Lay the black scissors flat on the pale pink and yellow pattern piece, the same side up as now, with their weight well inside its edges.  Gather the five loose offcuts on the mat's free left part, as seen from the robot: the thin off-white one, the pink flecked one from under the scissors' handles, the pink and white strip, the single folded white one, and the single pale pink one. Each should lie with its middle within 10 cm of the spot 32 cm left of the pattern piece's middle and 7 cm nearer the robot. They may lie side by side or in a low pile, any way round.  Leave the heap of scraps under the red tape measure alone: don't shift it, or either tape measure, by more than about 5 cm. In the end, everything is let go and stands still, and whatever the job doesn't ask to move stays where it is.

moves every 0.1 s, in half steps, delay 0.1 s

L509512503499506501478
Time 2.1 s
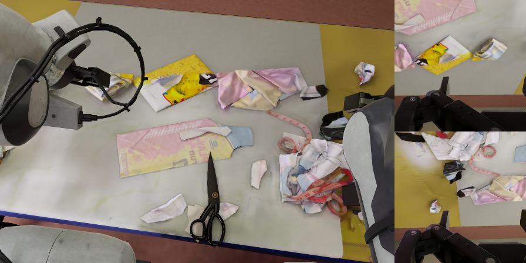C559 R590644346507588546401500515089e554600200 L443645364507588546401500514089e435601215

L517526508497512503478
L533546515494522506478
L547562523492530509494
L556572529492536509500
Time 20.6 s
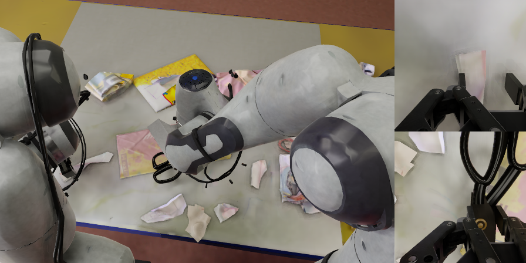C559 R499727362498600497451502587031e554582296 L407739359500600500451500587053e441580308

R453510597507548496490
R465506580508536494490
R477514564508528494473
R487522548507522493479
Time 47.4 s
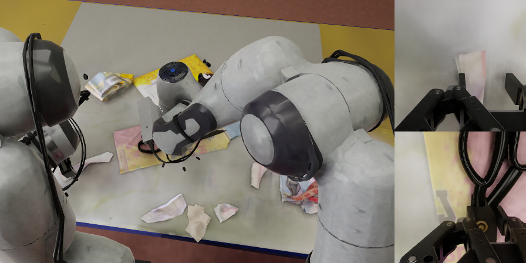C559 R488741382498600503481497598034e544597314 L407739359500600500451500587053e441580308

R500494497500500500513
R498480493
R498466493
R498446493496500499500
R498428493493500496500
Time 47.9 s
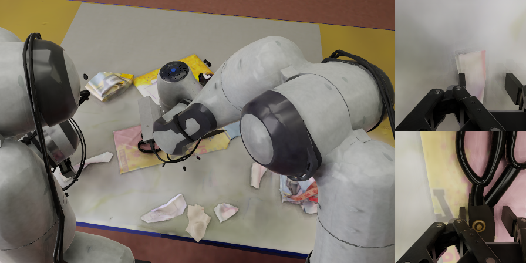C559 R488741383498600503481496598049e543597314 L407739359500600500451500587053e441580308

R498430490491500497500
R497436486493498499500
R497448480493498502500
R498458476493498502500
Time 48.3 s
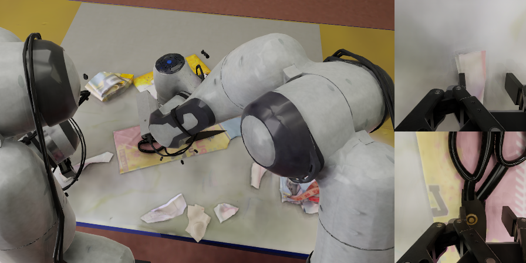C559 R488737385501600503482498598049e544596313 L407739359500600500451500587053e441580308

R498462476493498502500
R500462477494498503500
R500464480
R503472486
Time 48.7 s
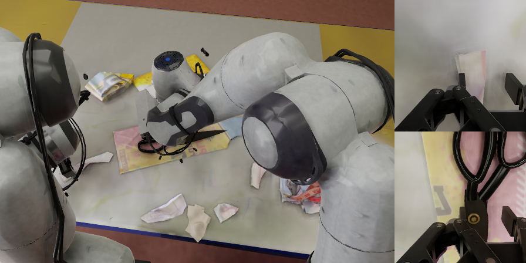C559 R487734384500600501481499598049e544595312 L407739359500600500451500587053e441580308

R507486487
R507498490
R504506493
R500508497
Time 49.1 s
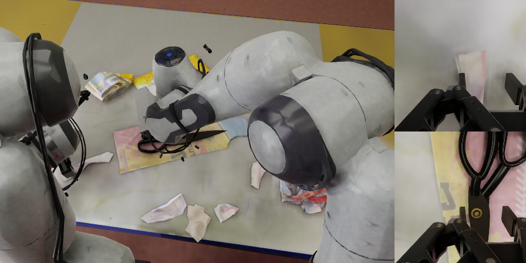C559 R488731382500600500481500598049e545593309 L407739359500600500451500587053e441580308

R497506503
R494502506
R494502506
R494502506
